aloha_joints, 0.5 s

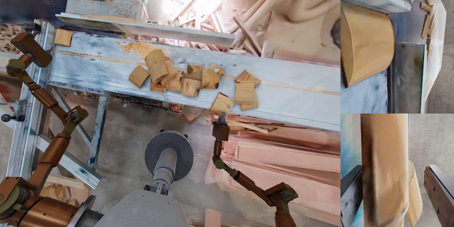R joints 110 -69 -141 -104 -63 62 5, 529 -283 16, 100 7 0, 0 -1 100, 38. L joints 42 71 -143 -67 -13 59 -54, 752 893 112, 85 22 -48, 49 1 87, 84. Base. Head 12 46. Camera 468 -28 762, 0 8 -100, 20 -98 -8
[0.731, 1.244, -2.495, -1.172, -0.221, 1.023, -0.943, 1.00, 1.919, -1.203, -2.454, -1.819, -1.106, 1.090, 0.090, 0.45, 0.000, 0.000, 0.000, 0.210, 0.804]

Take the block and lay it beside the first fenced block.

[0.731, 1.244, -2.495, -1.172, -0.221, 1.023, -0.943, 1.00, 1.919, -1.203, -2.452, -1.825, -1.097, 1.090, 0.080, 0.21, 0.000, 0.000, 0.000, 0.209, 0.803]
